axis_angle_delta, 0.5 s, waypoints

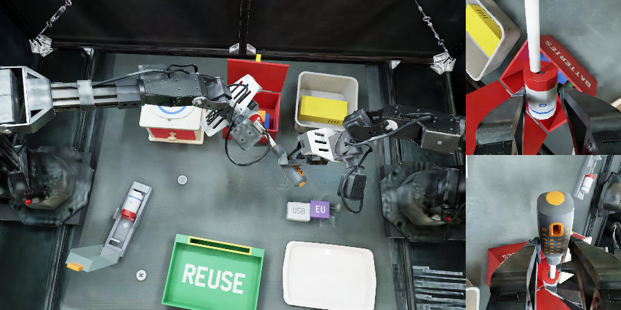R 35 -106 213, -16 65 -75, -17 73 67, 29. L 163 -23 159, 16 -47 -87, -57 68 -47, 32. Camera -182 12 923, 30 0 -95, 4 -100 1

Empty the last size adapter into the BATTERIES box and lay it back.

right position: -0.4 -0.3 -0.6; rotation: -0.93 0.14 0.33 0.8; gripper: 1.6
left position: 0.0 0.0 0.0; rotation: -0.96 -0.29 -0.01 0.1; gripper: 2.0
